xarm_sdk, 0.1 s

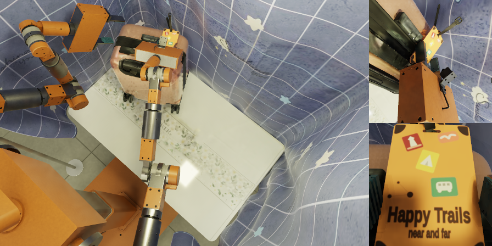R 693 184 425, 69 36 -63, 47 -88 1, 64. L 552 291 570, 73 -19 -65, 63 -17 76, 88. Camera 269 -284 1439, 21 19 -96, 67 -75 0
right.set_servo_cartesian([692.6, 183.8, 425.3, 178.9, -51.2, 28.7])
right.set_gripper_position(616)
left.set_servo_cartesian([552.0, 290.7, 570.2, 130.7, -0.1, 75.4])
left.set_gripper_position(850)

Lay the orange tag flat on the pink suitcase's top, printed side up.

right.set_servo_cartesian([693.4, 182.4, 423.3, 178.9, -51.8, 28.6])
right.set_gripper_position(514)
left.set_servo_cartesian([551.8, 288.1, 566.5, 131.0, 0.0, 75.3])
left.set_gripper_position(843)
